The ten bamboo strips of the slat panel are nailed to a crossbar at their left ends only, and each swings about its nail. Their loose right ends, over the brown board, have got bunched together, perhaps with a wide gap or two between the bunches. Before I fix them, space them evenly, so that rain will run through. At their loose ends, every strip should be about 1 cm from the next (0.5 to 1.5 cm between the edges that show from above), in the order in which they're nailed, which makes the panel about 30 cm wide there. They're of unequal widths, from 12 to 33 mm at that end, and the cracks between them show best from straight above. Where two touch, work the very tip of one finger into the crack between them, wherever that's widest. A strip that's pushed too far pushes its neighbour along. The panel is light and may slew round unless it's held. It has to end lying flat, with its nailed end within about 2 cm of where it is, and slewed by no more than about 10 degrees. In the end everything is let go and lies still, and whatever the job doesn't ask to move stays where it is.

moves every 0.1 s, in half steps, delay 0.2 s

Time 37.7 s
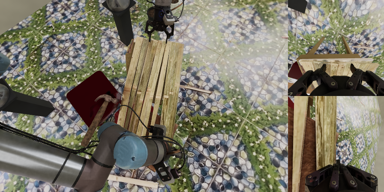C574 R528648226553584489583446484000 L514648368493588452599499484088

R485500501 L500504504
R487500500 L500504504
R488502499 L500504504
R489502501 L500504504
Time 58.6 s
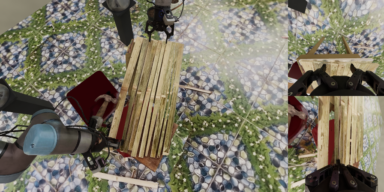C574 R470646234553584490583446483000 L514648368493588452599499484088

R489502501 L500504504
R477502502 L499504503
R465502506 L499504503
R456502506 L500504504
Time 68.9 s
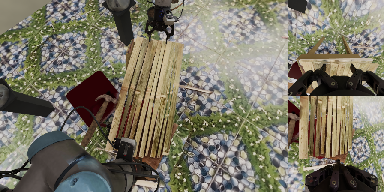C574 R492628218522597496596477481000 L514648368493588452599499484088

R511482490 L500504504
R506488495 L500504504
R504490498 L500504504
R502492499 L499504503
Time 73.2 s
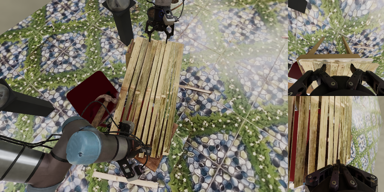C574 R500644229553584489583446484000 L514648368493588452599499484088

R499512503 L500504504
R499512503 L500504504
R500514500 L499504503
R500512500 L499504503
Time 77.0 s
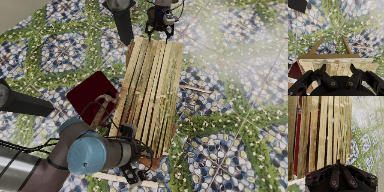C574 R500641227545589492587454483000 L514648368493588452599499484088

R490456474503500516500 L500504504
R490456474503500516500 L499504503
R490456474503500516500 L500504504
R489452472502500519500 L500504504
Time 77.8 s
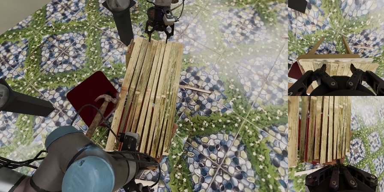C574 R497633221531595495593469482000 L514648368493588452599499484088

R489460472502500519500 L500504504
R488458470503500521500 L500504504
R490464476503500516500 L500504504
R493474481502500513500 L499504503
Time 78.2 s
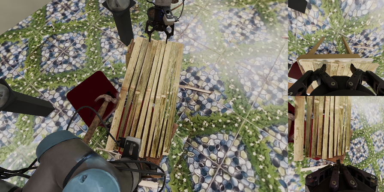C574 R496628219524597496595476482000 L514648368493588452599499484088

R494482487502500508500 L499504503
R497488493 L499504503
R497492495 L500504504
R500494496 L500504504
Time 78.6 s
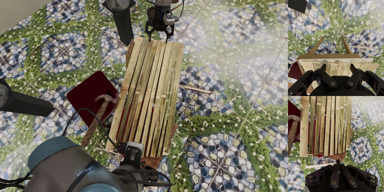C574 R495625216518598497597482481000 L514648368493588452599499484088

R500496496 L500504504
R501498497 L500504504
L499504503
L499504503
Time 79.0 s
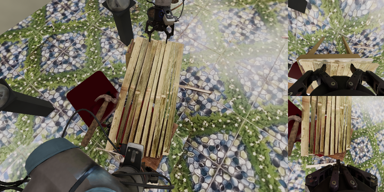C574 R495624216517599497597483481000 L514648368493588452599499484088

L499504503
L500504504
L500504504
L500504504
L500504504
L500504504
L499504503
L499504503
L499504503
L500504504
R500496500500500500540 L500492504
R500494500500500500540 L500480504
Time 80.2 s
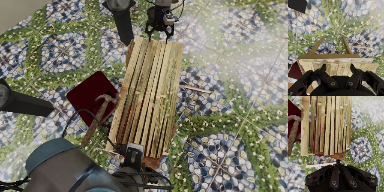C574 R495624216517599497597483481000 L514648368493588452599499484088

R500492500500500500540 L500468504
R500492500499500498540 L500468500
R500490500499500498540 L502462499
R502486499499500498540 L502460499
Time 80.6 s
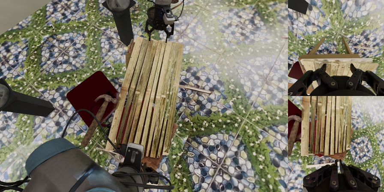C574 R494624216517599497597483481018 L514646368492588453599500484088

R502486499499500498540 L502456499
R502484499499500498540 L502452499
R502484499500500500540 L502450499
R502482499500500500529 L502448499
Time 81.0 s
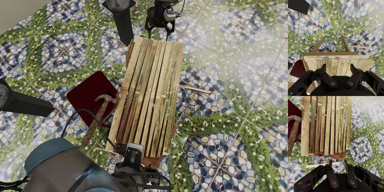C574 R494624216517599497597483481052 L514642368492588453599500484088

R502484499499500498514 L502458499
R502484499499500498508 L502458499
R502484499499500498505 L500460500
R502484499 L500460500
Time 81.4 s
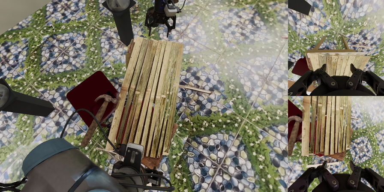C574 R494623216517599497597483481085 L514636368492588453599500484088

R502486499 L500460500
R500486500 L502462499
R502486499 L502464499
R502486499 L502468499
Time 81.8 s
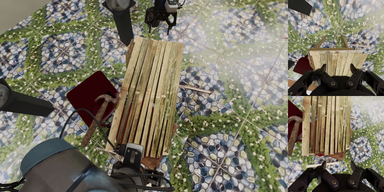C574 R494622216517599497597483481087 L514632368492588453599500484088

R502486499 L502470499
R502486499 L502474499
R502486499 L500476500
R502488499 L500480500
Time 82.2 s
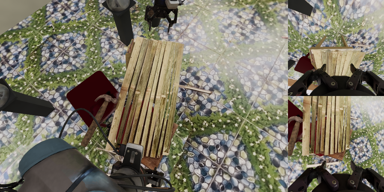C574 R494622216517599497597483481087 L514628368492588453599500484088

R502490499 L500482500
R500492500 L502482499
R500492500 L502484499
R500494500 L502484499
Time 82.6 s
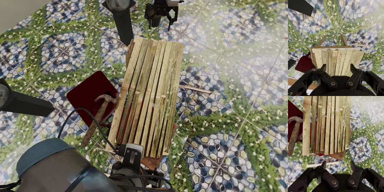C574 R495621216517598497597483481087 L514626368492588453599500484088

R500494500 L502486499
L502486499
L500486500
L500488500
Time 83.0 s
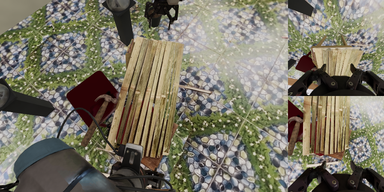C574 R495620216517598497597482481087 L514625368492588453599500484088

L500488500
R499500498 L502488499
R500500500 L502488499
R500500500 L502488499
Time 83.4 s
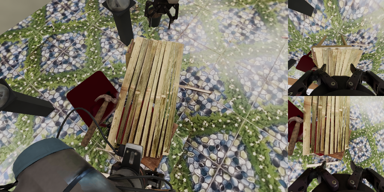C574 R495619216517598497597482481087 L514623368492588453599500484088

R500498500 L502488499
L502490499
L500490500
L500490500
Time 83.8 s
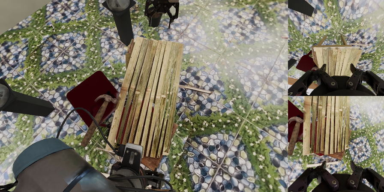C574 R495619216517598497597482481087 L514622368492588453599500484088

L500492500
L502494499
L502494499
L502496499
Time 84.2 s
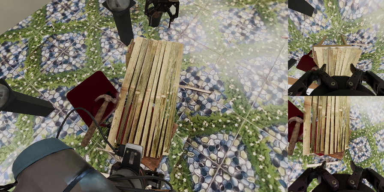C574 R495619216517598497597482481087 L514621368492588453599500484088

hold
hold
hold
hold
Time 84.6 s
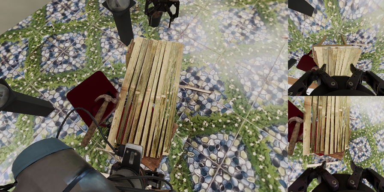C574 R495619216517598497597482481087 L514621368492588453599500484088

hold
hold
hold
hold
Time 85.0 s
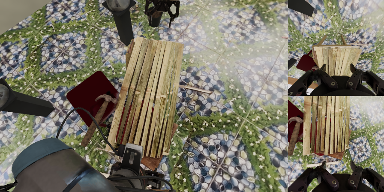C574 R495619216517598497597482481087 L515621368493588453599500484088

hold
hold
hold
hold
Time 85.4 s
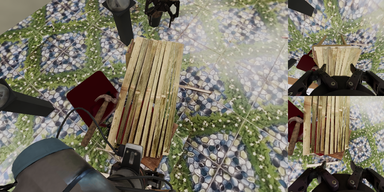C574 R495619216517598497597482481087 L515621368493588453599500484088

hold
hold
hold
hold
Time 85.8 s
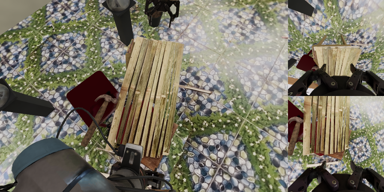C574 R495619216517598497597482481087 L515621368493588453599500484088

done
